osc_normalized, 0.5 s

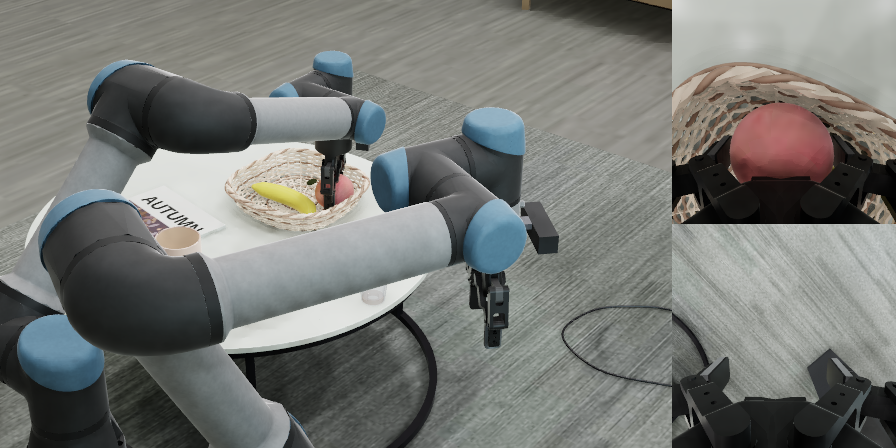R 332 -255 255, 2 -2 -100, -68 -73 0, 85. L 779 402 31, 0 0 -100, -86 -50 0, 85. Camera -728 -910 1120, 65 57 -50, 66 -76 0

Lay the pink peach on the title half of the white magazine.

[0.000, 0.000, 0.000, 0.000, 0.000, 0.000, -1.00, -0.001, 0.004, 0.009, 0.000, 0.000, 0.000, -0.06]
